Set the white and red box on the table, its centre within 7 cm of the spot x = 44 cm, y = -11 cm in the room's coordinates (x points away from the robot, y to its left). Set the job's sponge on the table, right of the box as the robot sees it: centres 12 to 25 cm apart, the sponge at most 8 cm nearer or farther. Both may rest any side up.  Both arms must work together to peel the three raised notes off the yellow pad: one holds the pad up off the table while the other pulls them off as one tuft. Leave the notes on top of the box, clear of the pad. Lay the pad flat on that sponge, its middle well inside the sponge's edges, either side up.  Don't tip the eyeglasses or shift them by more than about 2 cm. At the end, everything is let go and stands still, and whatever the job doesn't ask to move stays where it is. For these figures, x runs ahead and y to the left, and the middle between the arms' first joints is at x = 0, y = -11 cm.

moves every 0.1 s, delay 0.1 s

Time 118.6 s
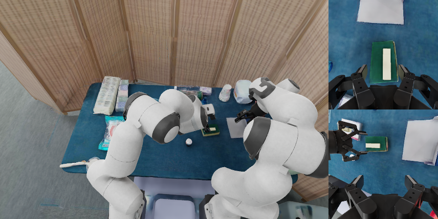C555 R607740395460591495591541511084e582623307 L569774411545589506511502401064e488644343

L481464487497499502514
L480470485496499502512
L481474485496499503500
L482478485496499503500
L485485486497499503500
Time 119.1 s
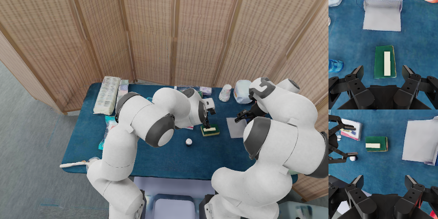C555 R607740395460591495591541511084e582623307 L566762412546588507511502401078e483637337

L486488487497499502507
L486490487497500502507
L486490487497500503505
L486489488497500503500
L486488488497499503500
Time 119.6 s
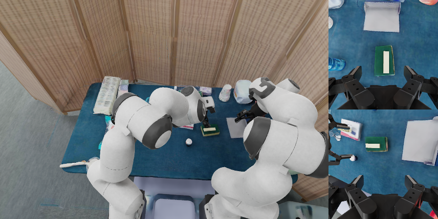C555 R607740395460591495591541511084e582623307 L565758411546589507511502401085e481635334

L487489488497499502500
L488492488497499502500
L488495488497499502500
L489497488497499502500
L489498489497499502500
